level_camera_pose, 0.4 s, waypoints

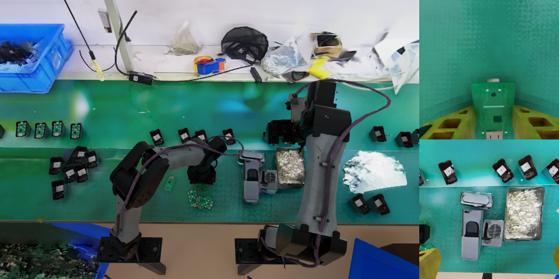R 241 606 407, -2 89 46, 100 2 1, 94. L -20 906 385, 0 100 -1, 100 0 -6, 30. Camera 918, 1 84 54, 100 -1 0
R560652352498589546600502501094 L495726346500600499600500494030

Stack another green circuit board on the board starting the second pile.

L493718346500600499600500491024
